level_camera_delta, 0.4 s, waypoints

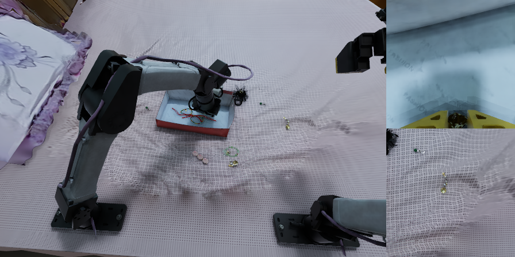R 370 234 324, 4 86 50, 100 -1 -6, 94. L 48 523 459, 15 94 31, 91 -1 -41, 13. Camera 548, -2 81 59, 100 3 0

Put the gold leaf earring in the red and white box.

R500500500500500500501 L503494508506498499487
